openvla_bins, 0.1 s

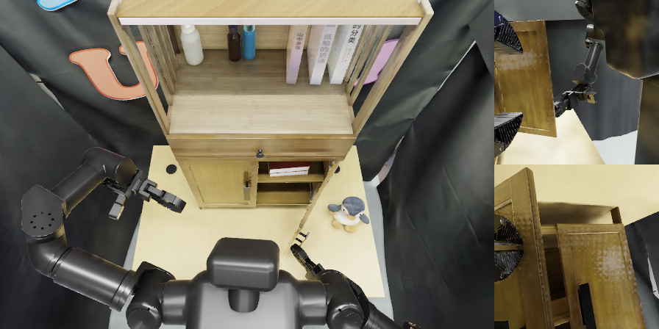R 198 349 1217, -56 -67 48, 6 -61 -79, 5. L -223 148 992, 87 47 14, -31 31 90, 69. Camera 1423, -1 -45 -89

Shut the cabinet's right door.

115 118 133 128 130 132 9 128 128 128 128 128 128 169
